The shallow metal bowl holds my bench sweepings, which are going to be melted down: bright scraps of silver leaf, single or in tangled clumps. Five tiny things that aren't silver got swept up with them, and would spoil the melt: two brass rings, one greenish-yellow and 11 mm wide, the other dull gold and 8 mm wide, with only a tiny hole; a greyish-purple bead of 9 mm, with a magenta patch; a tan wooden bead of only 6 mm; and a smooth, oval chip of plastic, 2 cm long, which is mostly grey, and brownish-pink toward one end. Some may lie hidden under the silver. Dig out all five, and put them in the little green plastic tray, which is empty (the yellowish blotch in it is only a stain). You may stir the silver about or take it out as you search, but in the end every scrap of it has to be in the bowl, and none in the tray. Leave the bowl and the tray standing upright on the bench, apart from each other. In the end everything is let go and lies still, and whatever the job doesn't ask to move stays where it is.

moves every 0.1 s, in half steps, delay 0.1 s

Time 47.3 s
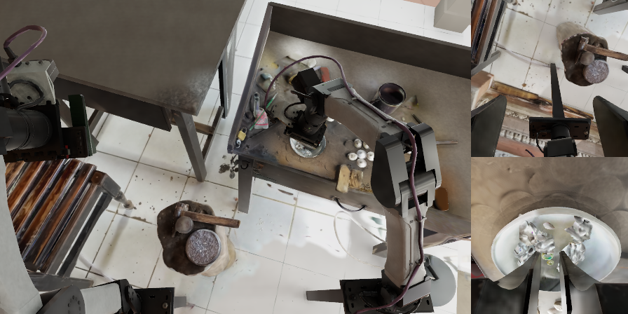C567 R552708350489599505539500592017 L420631311498587549600499507087

R501502496498500500495
R499502496498500500495
R499502496498500500495
R501502496498500500495
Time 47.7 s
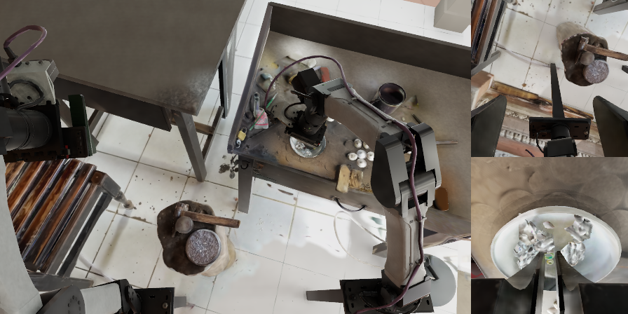C567 R552708350489599504539500592009 L420631311498587549600499507087

R500502498500502500495
R500502498500502500495
R500502498500500500495
R500482498503500503508
R500462498507500504500
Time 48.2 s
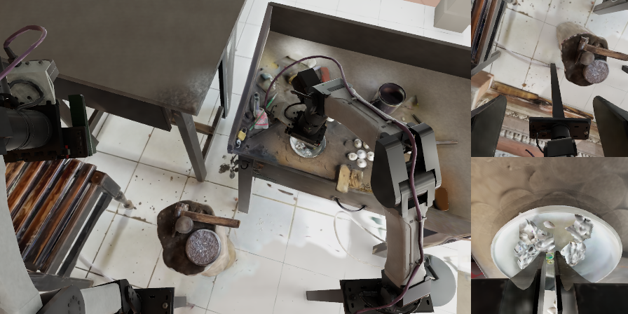C567 R552708350490599504539500592008 L420631311498587549600499507087

R498426500517502508500
R498390500526502510500
R536372494530514511500
R573366495534524512500
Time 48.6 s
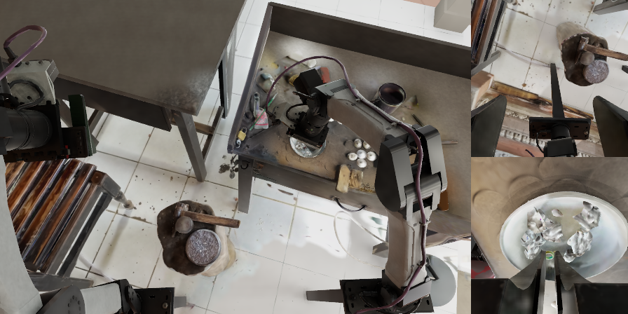C567 R553704348489599505539499592008 L420631311498587549600499507087

R616398487528540511500
R643432485523550508500
R650462484521554507500
R643472487521556505500
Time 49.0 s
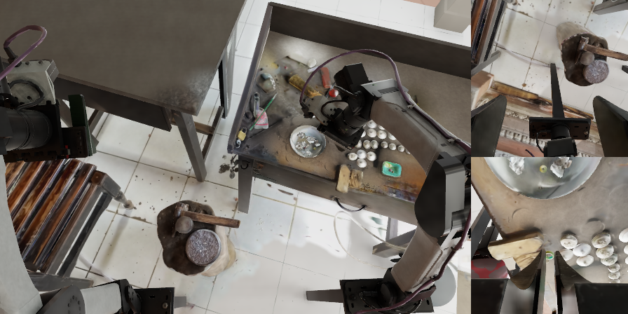C567 R572693341489599511556496583008 L420631311498587549600499507087

R636478491524556504500
R632478499526556502500
R617488501525550500500
R606494505523546497500
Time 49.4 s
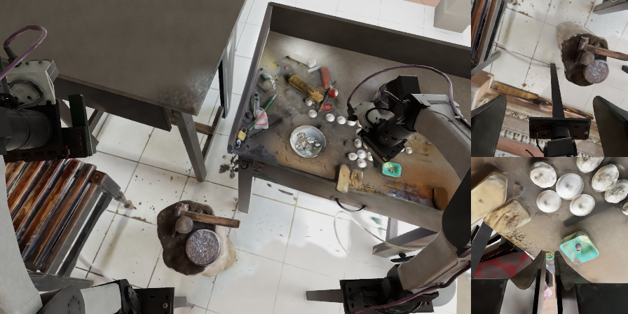C567 R596695333492599512578499563008 L420631311498587549600499507087

R576506510517534498500
R554512515513524497500
R531514524511514496500
R519522525507508498500
